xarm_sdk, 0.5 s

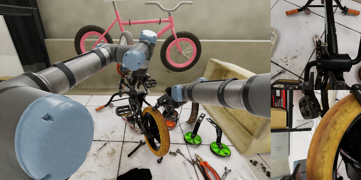R 429 -207 269, -18 89 -42, 8 -41 -91, 78. L 581 -132 360, 37 11 -92, 27 -96 -1, 28. Camera -127 -11 705, 88 -15 -45, -17 -99 0
right.set_servo_cartesian([429.3, -207.4, 268.9, -115.0, -0.1, 11.4])
right.set_gripper_position(761)
left.set_servo_cartesian([581.0, -132.3, 359.8, -179.7, -22.9, 15.3])
left.set_gripper_position(275)

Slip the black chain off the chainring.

right.set_servo_cartesian([426.9, -197.6, 265.3, -114.9, -0.1, 11.5])
right.set_gripper_position(763)
left.set_servo_cartesian([579.7, -131.0, 350.6, -179.8, -24.9, 15.4])
left.set_gripper_position(274)
